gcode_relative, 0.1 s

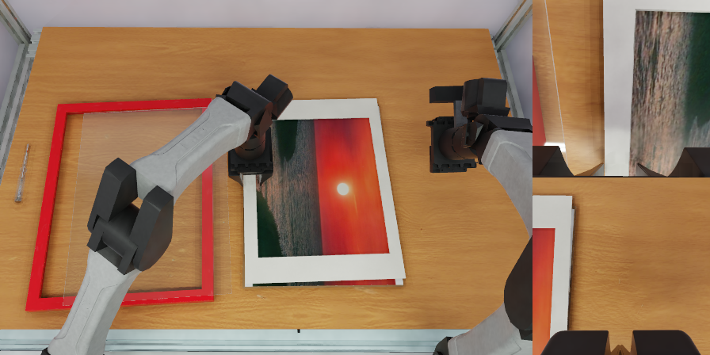R 379 -340 61, 41 2 -91, 4 -100 -1, 0. L 368 23 20, 11 0 -99, 4 -100 0, 34. Camera 18 5 843, 40 -1 -92, 0 -100 2

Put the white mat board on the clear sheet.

T1 G91 G1 X0.0 Y0.0 Z0.0 A0.0 B0.0 C0.0 S2.0
T2 G91 G1 X1.4 Y-0.9 Z0.1 A-0.1 B-0.1 C0.0 S34.4
